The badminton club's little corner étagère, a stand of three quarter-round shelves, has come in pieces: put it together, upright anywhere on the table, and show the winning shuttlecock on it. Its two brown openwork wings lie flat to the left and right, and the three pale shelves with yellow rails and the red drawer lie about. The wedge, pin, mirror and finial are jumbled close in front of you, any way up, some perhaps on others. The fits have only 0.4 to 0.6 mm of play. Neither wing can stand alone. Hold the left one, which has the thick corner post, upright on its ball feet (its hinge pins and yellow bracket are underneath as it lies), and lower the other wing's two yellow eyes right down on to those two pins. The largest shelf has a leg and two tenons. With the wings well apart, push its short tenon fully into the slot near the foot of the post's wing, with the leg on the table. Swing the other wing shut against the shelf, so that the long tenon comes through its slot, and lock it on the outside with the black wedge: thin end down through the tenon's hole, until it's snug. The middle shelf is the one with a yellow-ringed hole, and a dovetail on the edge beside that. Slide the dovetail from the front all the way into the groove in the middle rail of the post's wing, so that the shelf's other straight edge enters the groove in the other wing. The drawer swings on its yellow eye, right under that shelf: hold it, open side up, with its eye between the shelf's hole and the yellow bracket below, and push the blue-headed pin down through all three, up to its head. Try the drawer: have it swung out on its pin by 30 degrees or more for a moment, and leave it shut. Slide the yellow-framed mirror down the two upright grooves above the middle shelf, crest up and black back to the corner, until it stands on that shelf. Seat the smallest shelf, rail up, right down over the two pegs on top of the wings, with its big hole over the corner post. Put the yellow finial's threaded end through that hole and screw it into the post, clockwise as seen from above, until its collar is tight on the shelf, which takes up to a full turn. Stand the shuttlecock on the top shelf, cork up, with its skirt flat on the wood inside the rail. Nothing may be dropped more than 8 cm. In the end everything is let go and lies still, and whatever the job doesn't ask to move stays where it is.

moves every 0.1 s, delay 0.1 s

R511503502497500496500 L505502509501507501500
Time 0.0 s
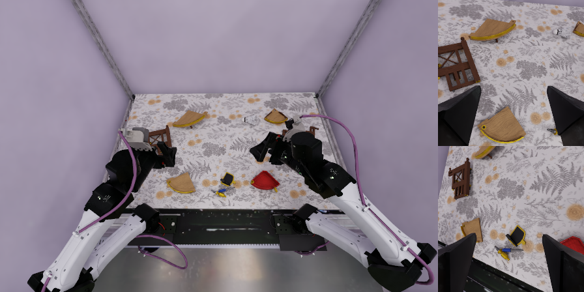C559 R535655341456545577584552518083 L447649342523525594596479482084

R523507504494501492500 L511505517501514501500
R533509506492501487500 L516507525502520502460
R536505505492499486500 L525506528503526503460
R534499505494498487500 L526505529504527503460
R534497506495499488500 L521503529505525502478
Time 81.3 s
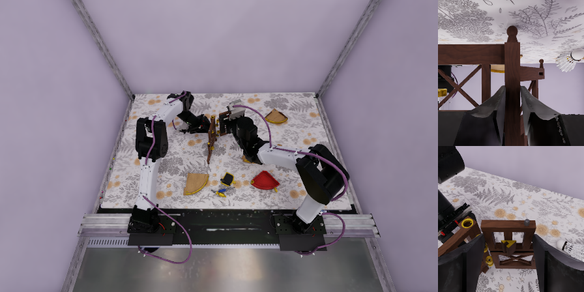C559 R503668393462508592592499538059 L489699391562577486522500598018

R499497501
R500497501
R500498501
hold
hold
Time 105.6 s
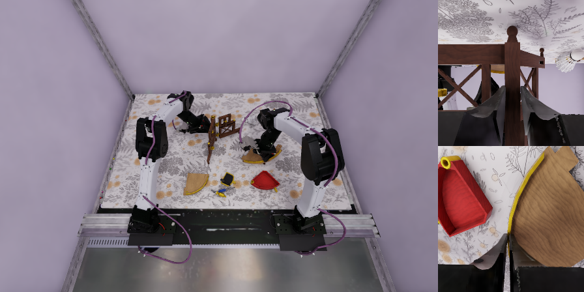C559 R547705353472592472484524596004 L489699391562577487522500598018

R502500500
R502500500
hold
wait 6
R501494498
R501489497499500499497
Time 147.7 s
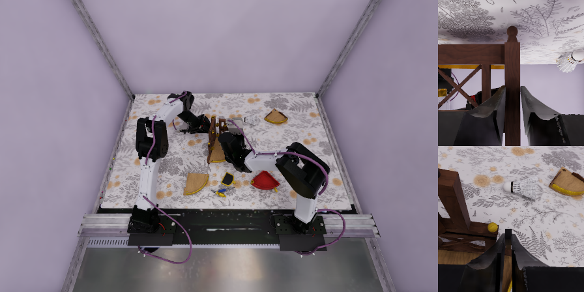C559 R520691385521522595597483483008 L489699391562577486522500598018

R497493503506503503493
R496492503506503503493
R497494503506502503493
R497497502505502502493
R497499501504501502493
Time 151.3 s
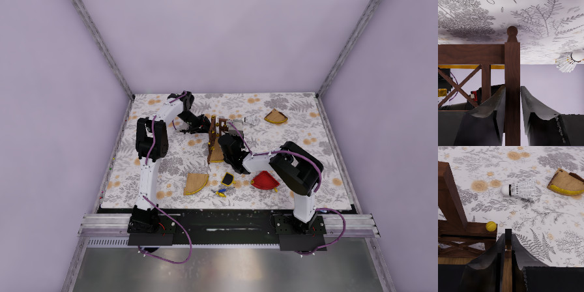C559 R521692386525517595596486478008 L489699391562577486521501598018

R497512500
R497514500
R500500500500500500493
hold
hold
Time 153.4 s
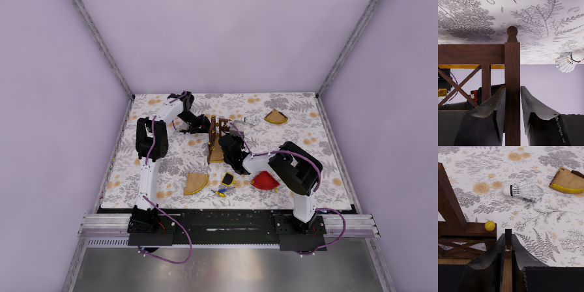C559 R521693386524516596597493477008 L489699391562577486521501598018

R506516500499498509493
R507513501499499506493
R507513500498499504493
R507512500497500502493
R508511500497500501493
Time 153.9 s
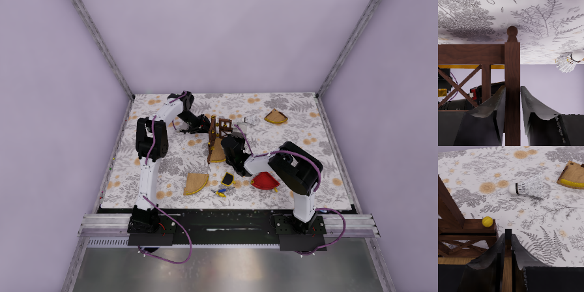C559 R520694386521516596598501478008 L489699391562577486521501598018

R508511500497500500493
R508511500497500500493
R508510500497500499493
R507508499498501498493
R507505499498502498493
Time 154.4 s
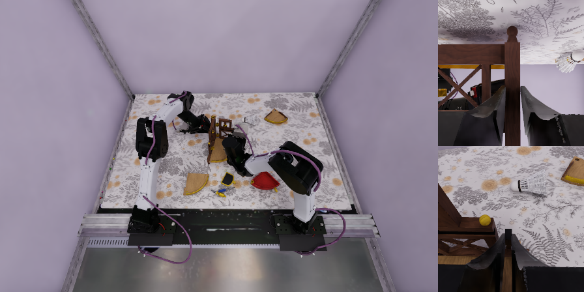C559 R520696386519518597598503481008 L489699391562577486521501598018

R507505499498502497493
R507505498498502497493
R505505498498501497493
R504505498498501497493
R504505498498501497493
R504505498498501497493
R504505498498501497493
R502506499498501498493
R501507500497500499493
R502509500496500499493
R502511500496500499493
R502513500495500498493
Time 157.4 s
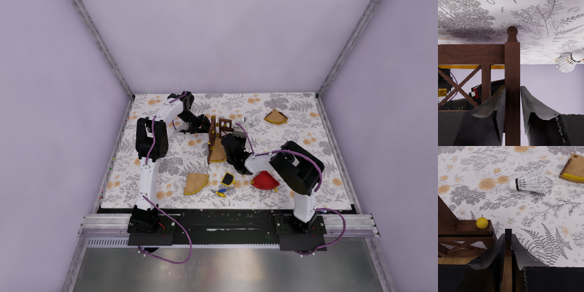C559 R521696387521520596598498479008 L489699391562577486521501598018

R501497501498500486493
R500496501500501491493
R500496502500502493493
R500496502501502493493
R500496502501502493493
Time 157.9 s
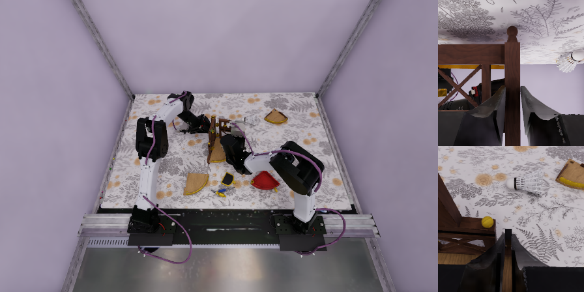C559 R521696386521521596598491481007 L489699391562577486522501598018

R501496502501502494493
R500496502501501495494
R500497501500500496494
R499496501
R498496502502501504493
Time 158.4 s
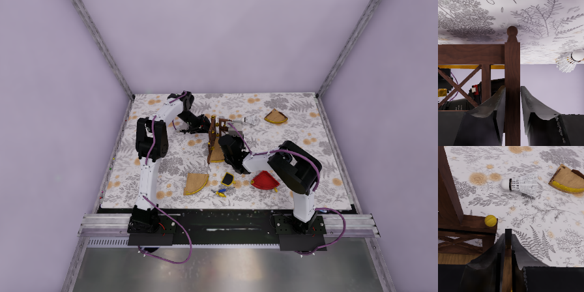C559 R522696386524520595596481480008 L489699391562577486521501598018

R497496502502500506493
R496496502502500506493
R496496502502500506493
R496496502502500506493
R496496502502500505493
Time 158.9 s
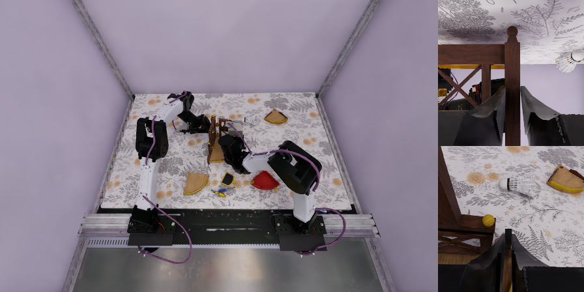C559 R522696386525520595596482479008 L489699391562577486521501598018

R496497502502499504493
R496497502501499503493
R497497502
R497497502
R498497501
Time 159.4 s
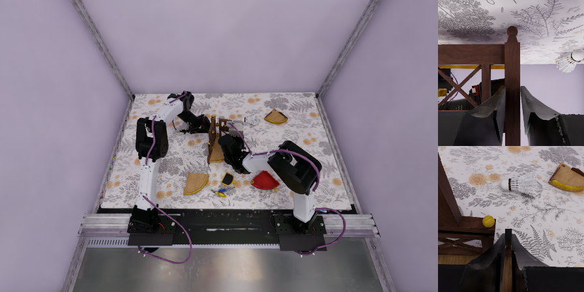C559 R521696386524520595596485479008 L489699391562577486521501598018

R498497501
R499497501
R499497501
R499497501
R499497501
R499497501
R499497501
R499497501
R499497501
R499498501
R499498501
R499498501
R499498501
R499498501
R499498500
R499498500
R499498500
R499498500
hold
R498499500
R497500501
R496501501
R496501501
R495502501
R496502501
R496502501
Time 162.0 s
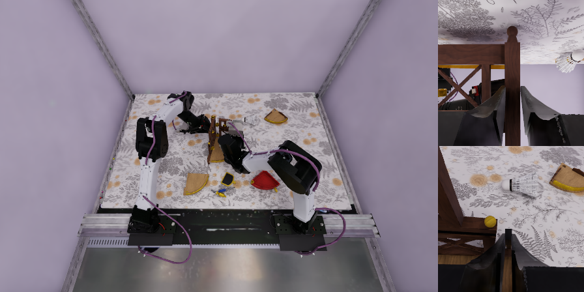C559 R521695387524520595596484479008 L489699391562577486521501598018

R496502501
R496502501
R496502501
R496502501
R497502500
R497502500
R497502499
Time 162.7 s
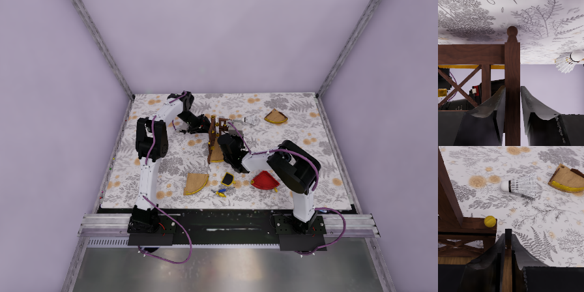C559 R521695387526519595596485477008 L489699391562577486520501598018

R497502499
R499498500501497505493
R501495501503496510493
R502495500504496515493
R504496499504497519493
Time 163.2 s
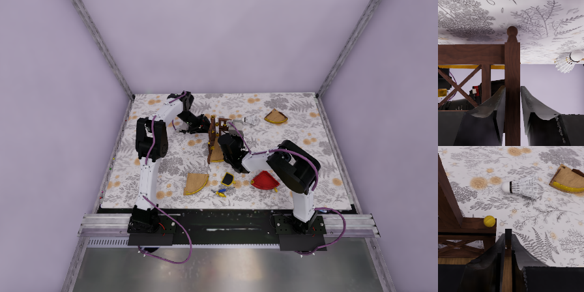C559 R521695388524518595597489478007 L489699391562577486520501598018

R506497497503498519493
R508497496503499519493
R509497496502500514493
R510497497501501509493
R510497497500502506493
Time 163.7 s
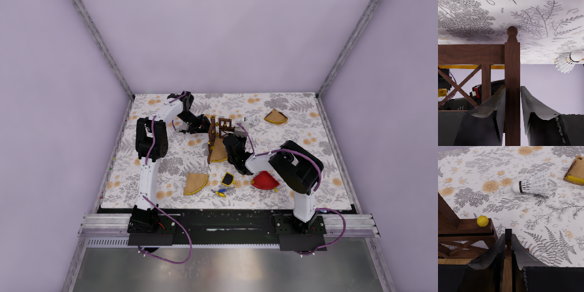C559 R520696388518518597598506481008 L489699391562577486520501598018

R510497497500501504493
R510497497500501504493
R510497496500501503493
R510497497
R509498498
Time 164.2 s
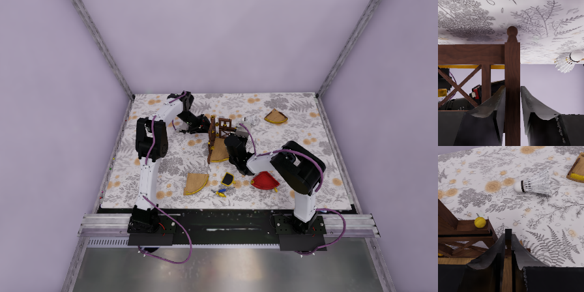C559 R520695387515519597598511483008 L489699391562577486520501598018

R508501499499503499493
R507503499499503498493
R507504499499502497493
R507504499499502497493
R506504499499502497493
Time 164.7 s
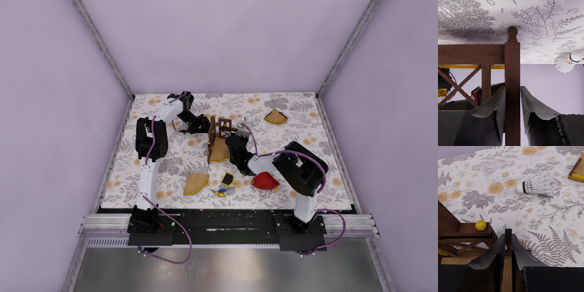C559 R520694387515518597598513483008 L489699391562577486520501598018

R506503499499502497493
R505503499499502497493
R505503499499502497493
R504503499499501498493
R503503499
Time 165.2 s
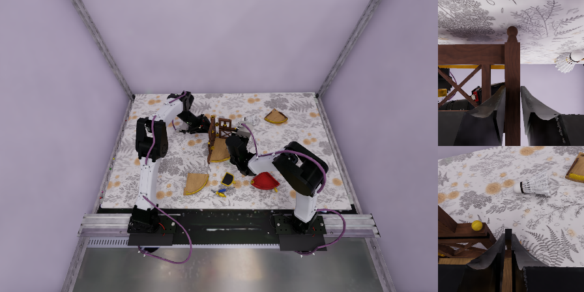C559 R521694387517518597597513481008 L489699391562577486520501598018

R502503499
hold
hold
hold
hold
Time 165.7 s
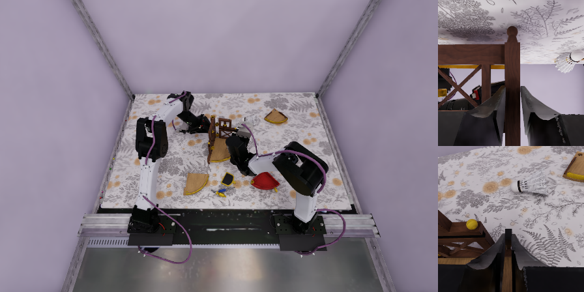C559 R522695387517519597597511481008 L489699391562577486520501598018

hold
R500501500
R500502500500501500493
R500503500
R501504500
R500505500
R500506500
R500506500
R500506500
R500506500
R500506500
R499505500
R499505501
R499505501
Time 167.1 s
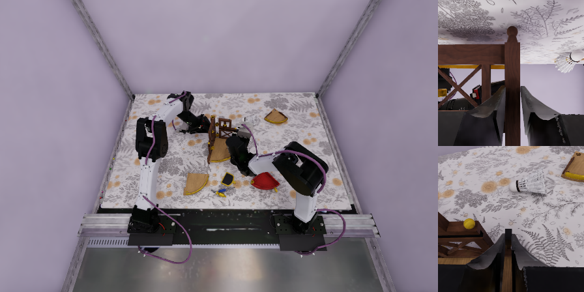C559 R522695386518518597597511480008 L489699391562577486520501598018

R499505501
R499503500
hold
hold
hold
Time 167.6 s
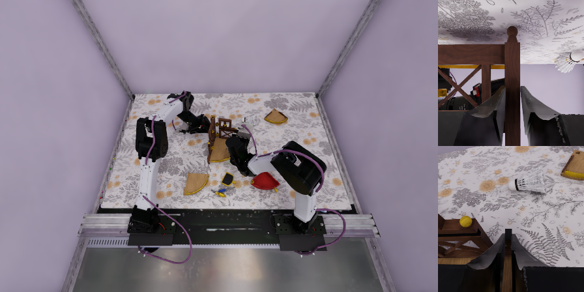C559 R522696387518518597597511479008 L489699391562577486520501598018

hold
R498500499
R498501498501500501493
R500501499
R503501500
R504500500
R504500500
R503501499
R503501499
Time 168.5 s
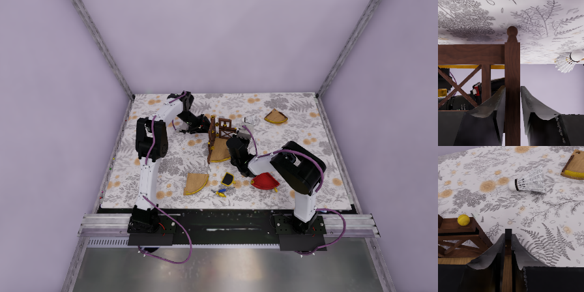C559 R523696386518517597597512480008 L489699391562577486520501598018

R502502499499500499493
R500502499498500497493
R499504499498500495493
R498505499498500494493
R498506500497500492493
R498506501497500490493
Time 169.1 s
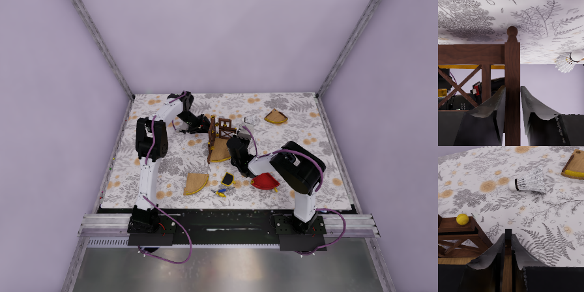C559 R523697386518517597597512480008 L489699391562577486520501598018

R497505501496500489493
R495506500496500488493
R496506499496500489493
R496506498496500491493
R497505498496499493493
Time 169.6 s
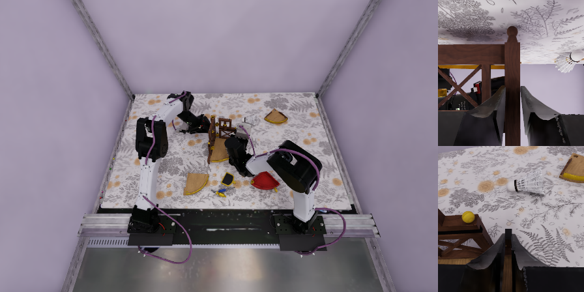C559 R522697387520516597598506479008 L489699391562577486520501598018

R497505498497499494493
R497505498497499494493
R498504498497499494493
R498503498497499495493
R499500499499500497493
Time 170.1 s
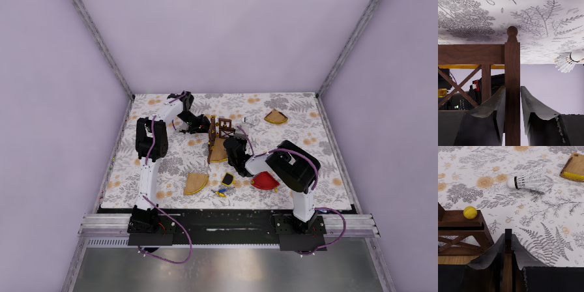C559 R521699387520518596598501480008 L489699391562577486521501598018

hold
hold
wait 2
R501502501499501500493
R502505501498501500493
R502508501497501501493
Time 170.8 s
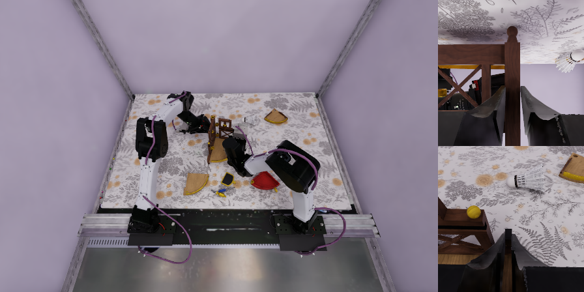C559 R521699387520519596598499480008 L489699391562577486521501598018

R503509501496501502493
R503511501496501502493
R503512502496501502493
R503512502496501503493
R502511502496500503493
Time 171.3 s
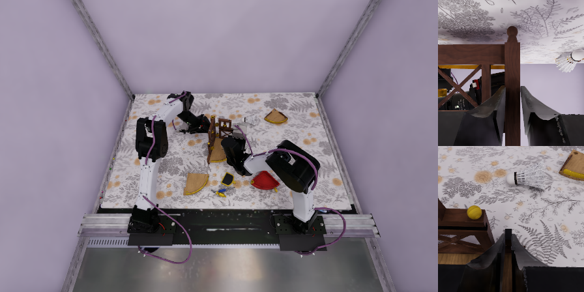C559 R521700387521521595598498479008 L489699391562577486521500598018

R502510502497500503493
R501509501497500503493
R501509501497499503493
R501509501497499502493
R501509501498499502493
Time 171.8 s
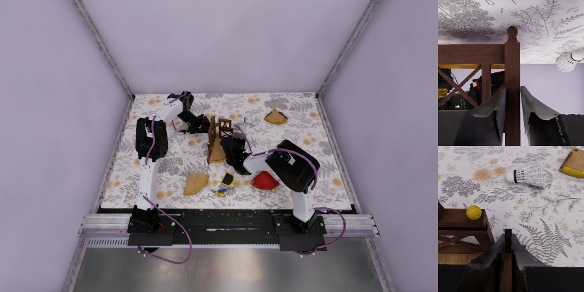C559 R521701387522522595598498478008 L489699391562577486521500598018

R501508501498499502493
R500508501498499502493
R501507501
R501507500
R501507500
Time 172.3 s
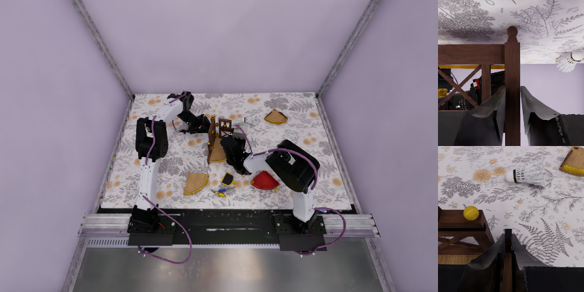C559 R521701387522522595597500477008 L489699391562577486521501598018

R501503500499499500514
R500498500499500500512
R500498500499500500511
R498494500
R497495500
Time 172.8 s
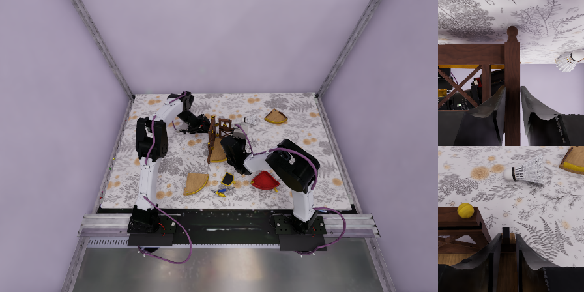C559 R522702387522524595597499477018 L489699391562577486521501598018

R497495500
R497495500
R497495500
R497495500
R498495500
R498495500
R499495501
R499495501
R499495501
R499495501
R499495500
R499495501
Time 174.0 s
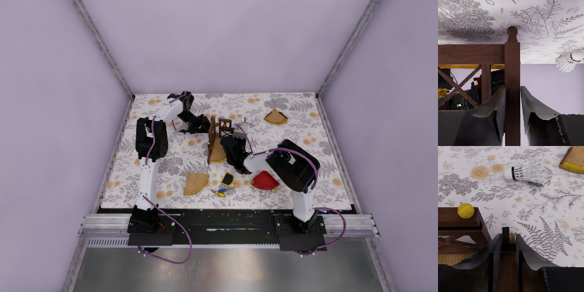C559 R522702387522524594597499477018 L489699391562577486521501598018

R499495501
R499496501
R499496501
R499496501
R500496501
R499496501
R499496501
R499496501
R500496501
R500496501
R499496497501500500500
R498497492
R498495489
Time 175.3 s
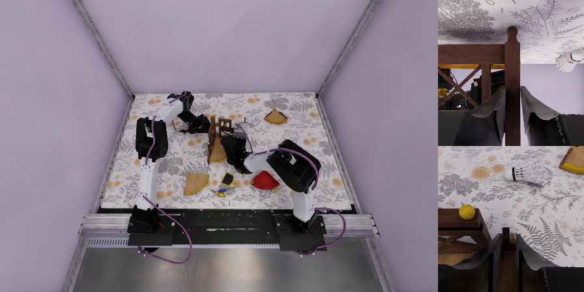C559 R522701387522524595597499478018 L489699391562577486521501598018

R497495485
R496496482
R496498480
R497501479498499497505
R498503478497498496505
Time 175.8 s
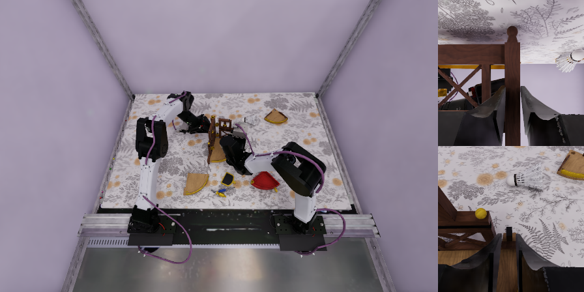C559 R520695384521522595598500478019 L489699391562577486521501598018

R498505477496496495505
R498505477494494494500
R502508476492493491500
R507512475490492488500
R508513470487489484500
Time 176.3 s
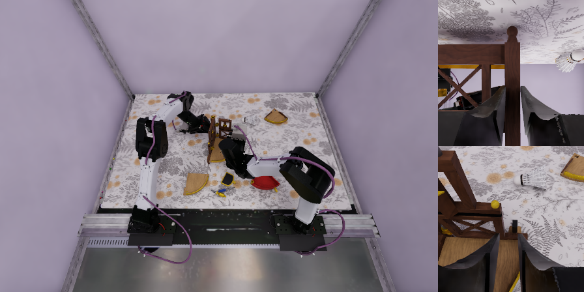C559 R518690378515522596599501485024 L489699391562577486521501598018

R508513464485486481500
R508510458483483478500
R509509453482481476500
R509510452482480475500
R510513451482479474500
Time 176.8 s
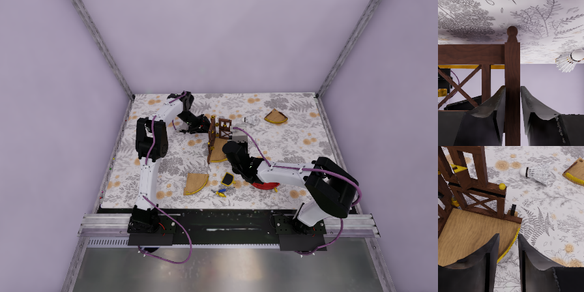C559 R517683366499531595599488505024 L489699391562577486521501598018

R508517453482478474500
R506519455483477474500
R500523460484475476500
R494524465485474478500
R488526470487474480500
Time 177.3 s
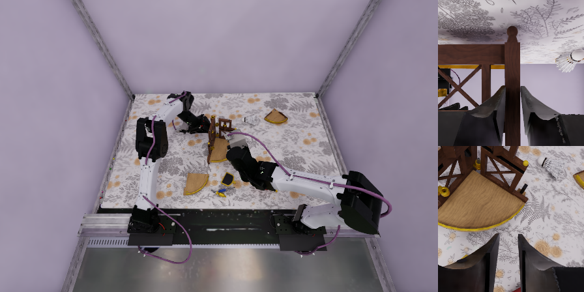C559 R516680353480545587590474534024 L489699391562577486521501598018

R483526472488473482500
R479524474489472484500
R477522476490472486500
R475520477490472487500
R473521477491471487500
